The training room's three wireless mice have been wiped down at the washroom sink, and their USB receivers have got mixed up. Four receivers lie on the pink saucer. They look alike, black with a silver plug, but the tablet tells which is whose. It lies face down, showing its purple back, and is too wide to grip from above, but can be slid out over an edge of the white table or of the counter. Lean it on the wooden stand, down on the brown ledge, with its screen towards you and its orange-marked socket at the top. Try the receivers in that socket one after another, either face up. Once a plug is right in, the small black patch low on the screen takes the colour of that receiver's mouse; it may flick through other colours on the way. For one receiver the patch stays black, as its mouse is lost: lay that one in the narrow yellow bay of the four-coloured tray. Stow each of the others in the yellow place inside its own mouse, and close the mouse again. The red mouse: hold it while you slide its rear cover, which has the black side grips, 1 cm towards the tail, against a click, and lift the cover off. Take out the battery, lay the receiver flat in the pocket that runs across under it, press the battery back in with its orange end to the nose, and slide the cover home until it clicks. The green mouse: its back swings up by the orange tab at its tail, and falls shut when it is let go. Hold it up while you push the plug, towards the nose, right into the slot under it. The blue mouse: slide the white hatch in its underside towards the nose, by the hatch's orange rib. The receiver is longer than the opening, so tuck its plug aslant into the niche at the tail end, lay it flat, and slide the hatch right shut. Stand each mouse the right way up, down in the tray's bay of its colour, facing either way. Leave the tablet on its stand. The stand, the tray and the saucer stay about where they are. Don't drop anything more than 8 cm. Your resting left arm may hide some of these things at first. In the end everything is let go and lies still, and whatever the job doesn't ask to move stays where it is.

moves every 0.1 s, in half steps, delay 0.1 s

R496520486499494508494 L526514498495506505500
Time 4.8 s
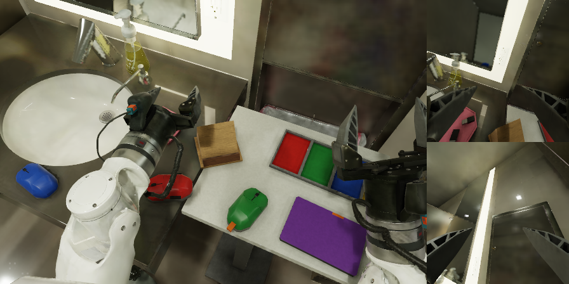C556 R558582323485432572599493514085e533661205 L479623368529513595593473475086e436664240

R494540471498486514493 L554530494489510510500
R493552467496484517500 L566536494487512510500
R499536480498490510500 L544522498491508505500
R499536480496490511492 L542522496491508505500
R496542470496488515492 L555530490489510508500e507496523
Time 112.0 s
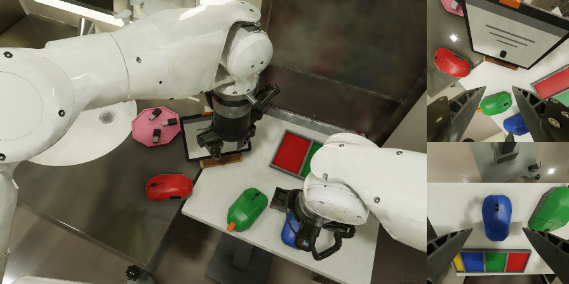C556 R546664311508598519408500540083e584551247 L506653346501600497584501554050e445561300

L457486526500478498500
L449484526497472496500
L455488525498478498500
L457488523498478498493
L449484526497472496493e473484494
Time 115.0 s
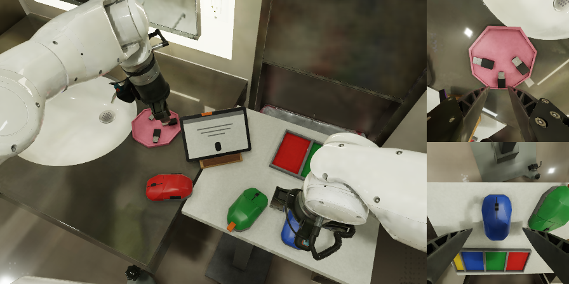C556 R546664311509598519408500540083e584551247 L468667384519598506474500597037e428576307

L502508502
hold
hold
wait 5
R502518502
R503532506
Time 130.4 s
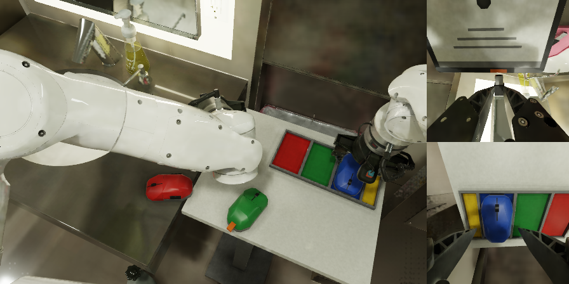C556 R583664343509598518410500544069e587562257 L492645381482554582402500478017e443561301

L501506494
L501506496
L500506498e512496496
L501506496e513494494
L501506494
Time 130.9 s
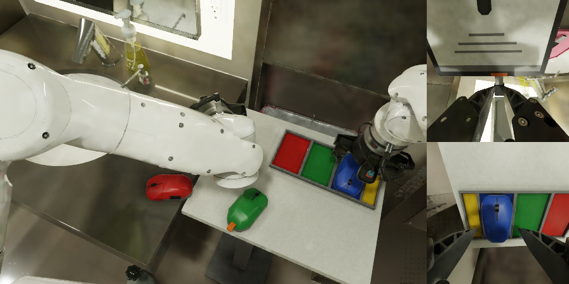C556 R583664343509598518410500544069e587562257 L492647380482554582402500478017e444561301

hold
hold
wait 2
L501502496
L501506492502500500490
L501506494
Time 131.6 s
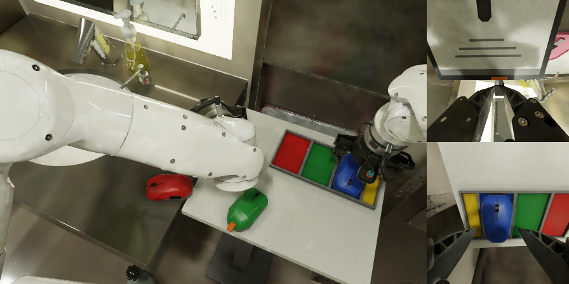C556 R583664343509598518410500544069e587562257 L492648379482554582402500478017e445560300

L501508494
L501512490502500500490
L501512490
L501510494
hold
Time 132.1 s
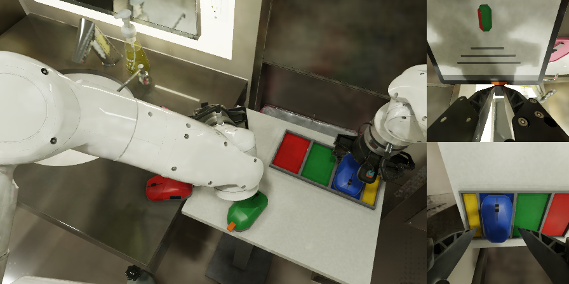C556 R583664343509598518410500544069e587562257 L493649377482553583402501478017e446561300

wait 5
L500502498
L499504496
L499504496
L499504496
L499504496
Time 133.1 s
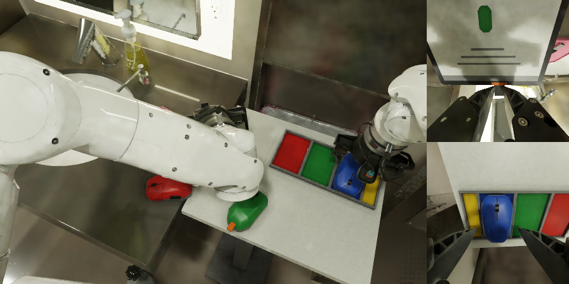C556 R583664343509598518410500544069e587562257 L492649377482552583402501478017e446561300

L499504496
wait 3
L500500500504498501490
L500498500508498503490
L499494504506500501490
L498490510504500501490
L495478521
L492468529
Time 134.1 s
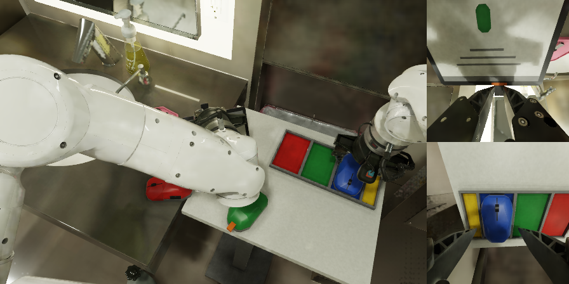C556 R583664343509598518410500544069e587562257 L492649377481550585402500478017e448561300

L492468527506498497490
L496478517506498497490
L499488508
L499488508
L499488508
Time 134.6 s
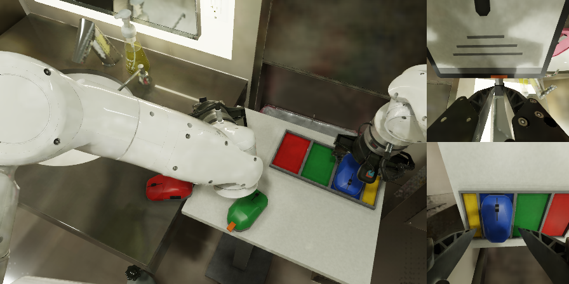C556 R583664343509598518410500544069e587562257 L491647380481549585402500478017e446560300

L499488508
L499490506
L501494504
hold
hold
hold
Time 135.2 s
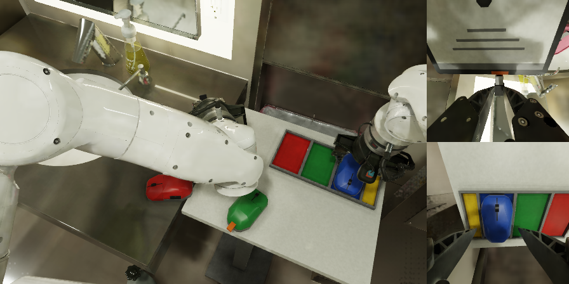C556 R583664343509598518410500544069e587562257 L491645381481548585403501477017e445560300

hold
L493480497487496494490
L489462494474492488490
L488460488474488477490
L490478475478486475490
L489488467476486477490
L491490465476486477490
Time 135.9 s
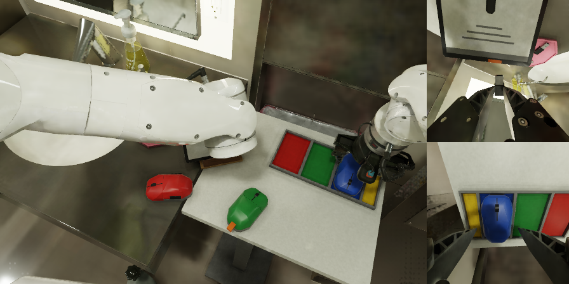C556 R583664343509598518410500544069e586562257 L488640377482567572406510467017e434556299

R472492490498504500500 L490490473481486479490
R445484482496506503500 L493494477484488484490
R428480480497504505500 L493496479484488486490e483490492
R456486488 L496496488491494491490e493486491
R456490486496504503508 L495494493493494491490
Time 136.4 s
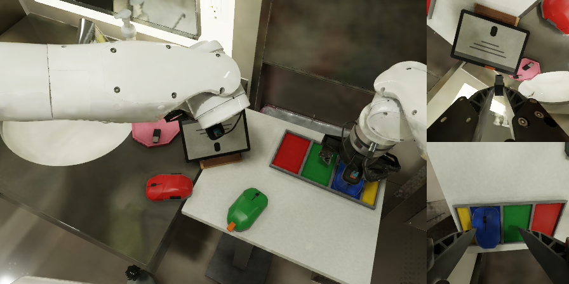C556 R573661339508598516412499548069e584559257 L486638370486580558413517454017e426555298

R442488480496506503508 L491500483486490488490
R430484478496504503505 L491500481484486488490
R456490486 L496502486489492492490
R456494488496504503505e497500505 L496504486489492492490
R442496480495508505505e493500509 L493506481486488490490e493492495
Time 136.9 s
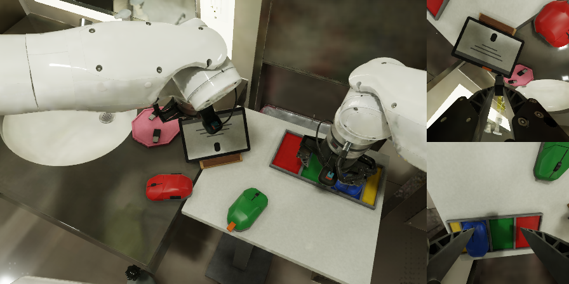C556 R560659335507599512414499552077e581555258 L484638367488587548419519445017e423555298

R428496476495506505500 L493506479484486488490e493492493
R455498484 L493500491491492493490
R456502486498502502505 L493502491491492493490
R442504480496506503505 L493506481485488492490
R429506474494506503500 L491508479482486490490
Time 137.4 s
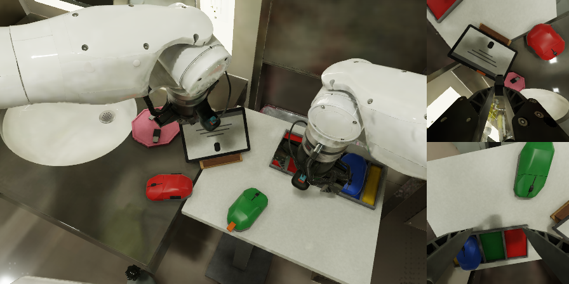C556 R547658331504600508418499557084e578554261 L482639362491593537426518435017e421554297

R455506484 L494506489489492494490e497494494
R457510484496502503500e494508515 L494508487489490494490e499492494
R442512480494506503500e489510520 L493508483487488492490
R429516474493506505500 L489510481485486492490
R455510482 L494508489489490496490
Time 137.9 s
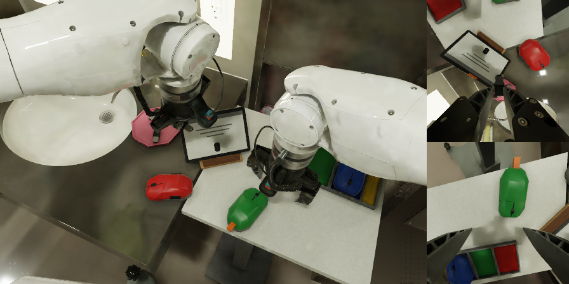C556 R532660326502600504421499561085e574554266 L480641358494597524434514426017e420554297

R461512485498502502500 L496508488489490496490
R455514484496504503500 L496510484487490494490e501494496
R455514482496504503500 L494510487489490494490e501492496
R464512487498504500500 L493506495493492497490
R470510488496502501500 L497506494493494497490
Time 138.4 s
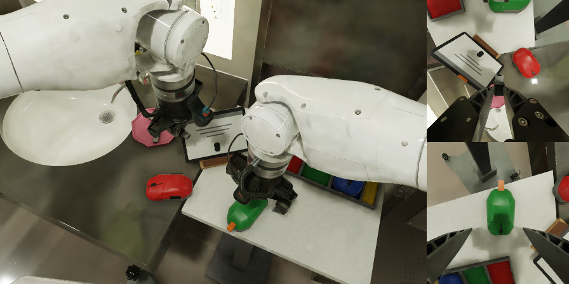C556 R521663322500600501423499564085e570554270 L478643354496599514442509419017e419554297

R476508491 L497506492493494497490
R490504498 L495508491492494497490
L496510488490492498490e506494497
L496510488492492497490e507490495
L495506493493494497490
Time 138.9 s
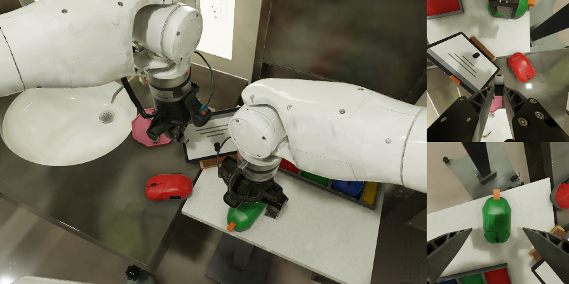C556 R518664321500600500423500564085e568555272 L477645352498600506447504415017e419555297

L495506493492494497490
L495508491492492497490
L497506492493494497490
L499504496e503492495
Le505490495
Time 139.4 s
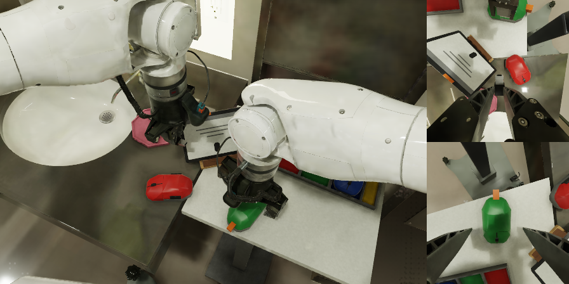C556 R517664321500600500423500564085e568555272 L476646350500600500452500413017e419555297

hold
hold
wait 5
R502516502
R505530503502498498500
R506532501
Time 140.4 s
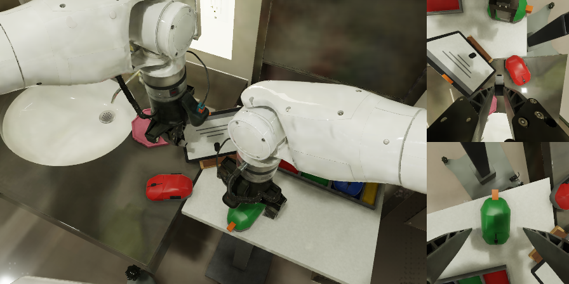C556 R517666321500600500423499564085e568555273 L476646350500600500452500412017e420554297

R504518499
R502516500
R502516502
R504516499
R502514502
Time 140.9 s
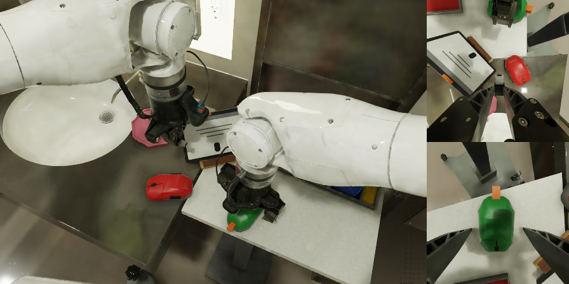C556 R518671321500600501423500563085e567557275 L476646350500600500452500412017e420554297

R502512502
R502512502
R504512501
R504512501
R502506502
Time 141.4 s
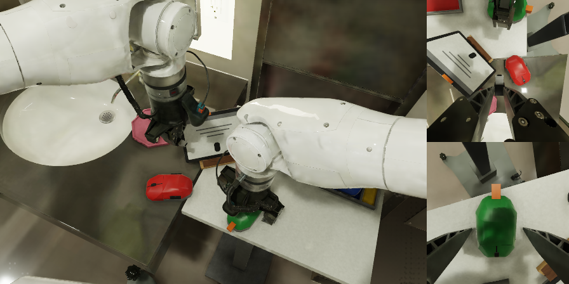C556 R518674321500600501423500563085e567559276 L476646350500600500452500412017e420554297

hold
R503500504500500500460
R502500502500500500460
R502500502500500500460
R502500502500500500460
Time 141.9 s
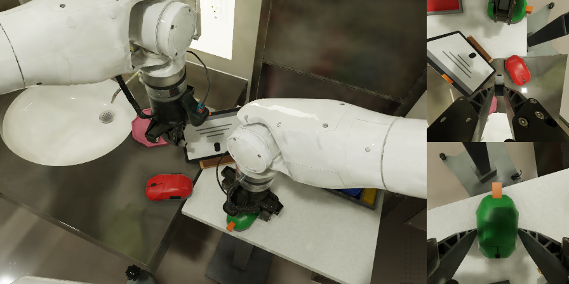C556 R518675321500600500423500564062e567559276 L476646350500600500452500412017e420554297

R502500500500500500460
R502500500500500500460
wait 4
R502470500500502498490
R504440499500504498490
R515448504502518502490
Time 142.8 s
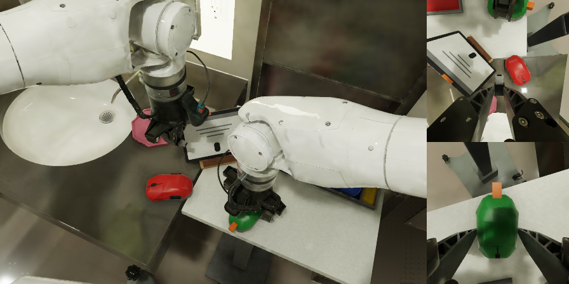C556 R519671320502600499424502565062e567558275 L476646350500600500452500412017e420554297

R530474500502532502490
R541494492500536500490
R537498492500534502490e535512477
R538500494500536502490e535514477
R535500493500536502490
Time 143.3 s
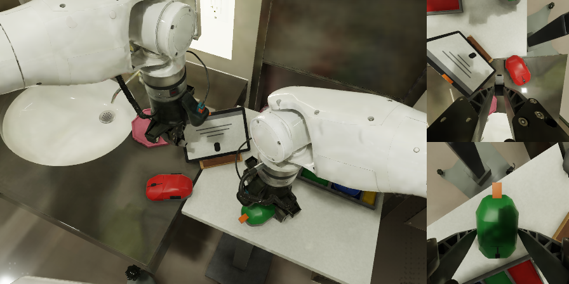C556 R528667320501600500445500583062e574557268 L476646350500600500452500412017e420554297

R535500493500534500490
R538500494500536500490
R536500495500536502490
R538498494502536502490
R538498496502536500490
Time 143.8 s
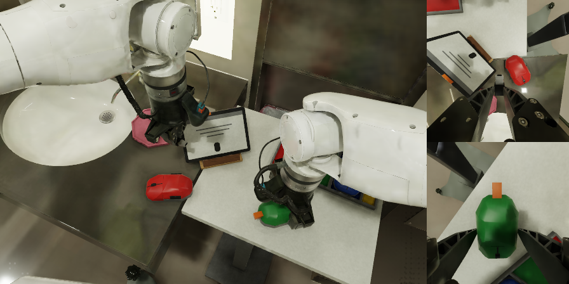C556 R538668317500600500475500597062e581559262 L476646350500600500452500412017e420554297

R538500494500536500490
R536500497500536502490e528522474
R538498496500536502490e530524473
R536500495500534502490
R534500495500532500490
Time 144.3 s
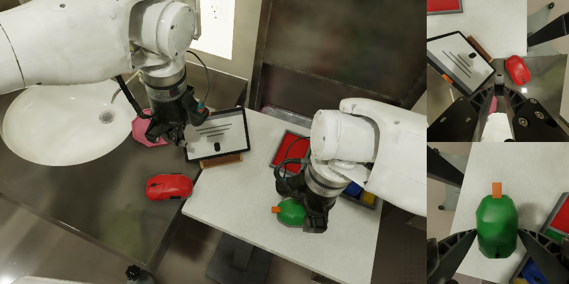C556 R549668316500600500508500600062e588563256 L476646350500600500452500412017e420554297

R520498499502522500490
R508506503502510502490
R504514501500506502490
R504516499
R504512501500506500490
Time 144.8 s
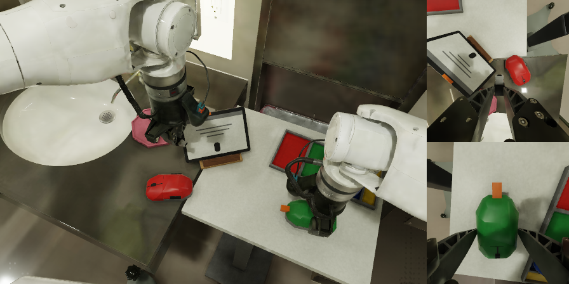C556 R553671315499600500522500598062e590565253 L476646350500600500452500412017e420554297

R502510502
R500506502
R498506502
R499508504e493492507
R498510502e493492507
